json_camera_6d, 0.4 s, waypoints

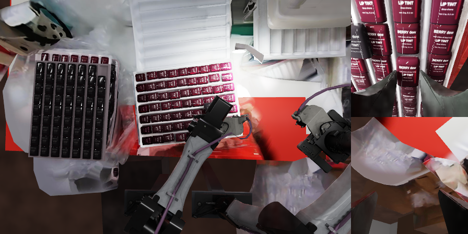R 432 91 630, 5 5 100, 69 -73 0, 87. L 96 27 801, 25 -7 97, 11 99 4, 30. Camera 939, -6 -4 -100
{"right": {"position": [0.432, 0.091, 0.630], "rotation": [-0.727, -0.683, 0.073, 0.685, -0.728, 0.004], "gripper": 0.087}, "left": {"position": [0.096, 0.027, 0.801], "rotation": [0.963, -0.093, -0.254, 0.107, 0.994, 0.040], "gripper": 0.030}}

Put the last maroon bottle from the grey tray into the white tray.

{"right": {"position": [0.432, 0.091, 0.630], "rotation": [-0.727, -0.683, 0.073, 0.685, -0.729, 0.003], "gripper": 0.087}, "left": {"position": [0.104, 0.026, 0.810], "rotation": [0.962, -0.090, -0.259, 0.102, 0.994, 0.034], "gripper": 0.024}}
